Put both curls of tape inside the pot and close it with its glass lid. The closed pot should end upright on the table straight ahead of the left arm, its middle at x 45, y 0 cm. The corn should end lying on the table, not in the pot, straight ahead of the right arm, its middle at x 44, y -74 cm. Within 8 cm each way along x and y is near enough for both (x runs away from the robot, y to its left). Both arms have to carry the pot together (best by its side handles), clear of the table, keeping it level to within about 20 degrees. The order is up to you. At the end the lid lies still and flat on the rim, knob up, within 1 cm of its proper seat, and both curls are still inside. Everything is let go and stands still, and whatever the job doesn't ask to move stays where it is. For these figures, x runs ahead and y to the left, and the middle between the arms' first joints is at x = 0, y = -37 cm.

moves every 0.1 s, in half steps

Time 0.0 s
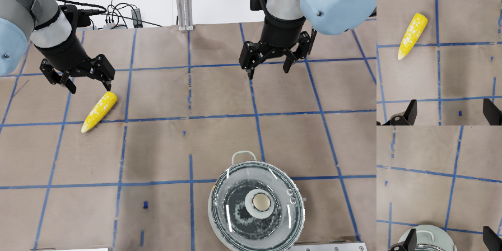C564 R541627345502599490598500518088 L432628337505600495600495502088

R499502487500504500500 L495512507500504500489
R497504475502508501500 L489522511500508500489
R495508438502522501500 L474556528502518501489
R491510404504534500500 L459588544503526503490
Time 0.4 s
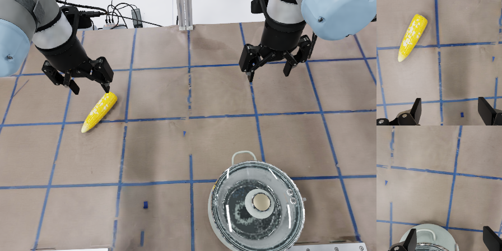C564 R541628342501599490599500515088 L431630338505600495600495498077

R486514363506548500500 L441622562505538504500
R483518332506558500500 L427650574505546504500
R482522309509566499500 L420666582505552504500
R482524299509570499500 L416678587505554504500
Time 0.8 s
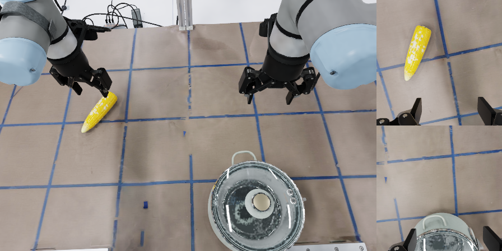C564 R539630324499600492600500492088 L423647346502600496598497481077

R482526292510572497500 L414680586506556502500
R481528290510574497500 L416678587506556502500
R482528292510572497500 L423662579506550502500
R482528297508572497500 L431644569506544502500
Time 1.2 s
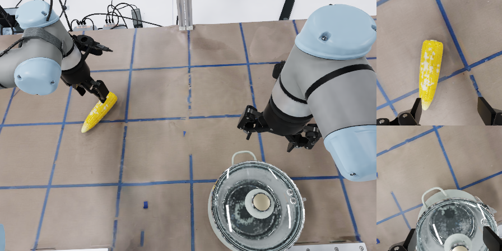C564 R537633299499600497593500463088 L413668357501600498591499459077

R486524320508564497500 L446612554504534501500
R489522340505556498500 L460584540504526501500
R492516376505544498500 L472554526502516501500
R494512407503532499500 L483532515502510501500
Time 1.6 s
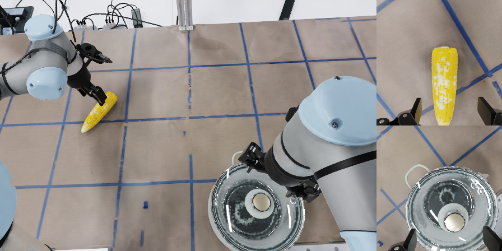C564 R535635279499600499581500442088 L408679362500600500586500449077

R496508440503520499500 L491518507
R499506465501512498500 L497508503
R499504480500506500500 L497504501
R499502491
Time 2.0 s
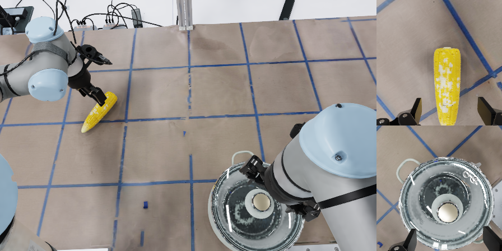C564 R535636274500600500577500436088 L407680363500600500585500447077

R500500496
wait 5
R502514501 L501510498
R502526501 L501520496
R504558500 L501546496
